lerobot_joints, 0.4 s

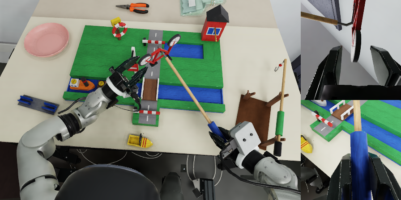R joints 22 -61 -48 -40 62 52 37, 232 -198 158, 67 56 -48, 65 -76 1, 18. L joints -66 49 -79 15 100 48 12, 386 20 224, 58 -70 42, 77 64 0, 36. Camera 79 -37 660, 42 4 -91, 9 -100 0
{"right_j1.pos": 22.2, "right_j2.pos": -61.4, "right_j3.pos": -48.2, "right_j4.pos": -40.0, "right_j5.pos": 61.8, "right_j6.pos": 51.5, "right_j7.pos": 36.7, "right_grip.pos": 19, "left_j1.pos": -66.2, "left_j2.pos": 48.9, "left_j3.pos": -78.7, "left_j4.pos": 15.0, "left_j5.pos": 100.3, "left_j6.pos": 48.3, "left_j7.pos": 11.5, "left_grip.pos": 39}

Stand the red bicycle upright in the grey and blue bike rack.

{"right_j1.pos": 22.2, "right_j2.pos": -61.4, "right_j3.pos": -48.2, "right_j4.pos": -40.0, "right_j5.pos": 61.8, "right_j6.pos": 51.5, "right_j7.pos": 36.7, "right_grip.pos": 0, "left_j1.pos": -67.1, "left_j2.pos": 47.8, "left_j3.pos": -78.7, "left_j4.pos": 16.2, "left_j5.pos": 99.7, "left_j6.pos": 47.1, "left_j7.pos": 11.3, "left_grip.pos": 38}
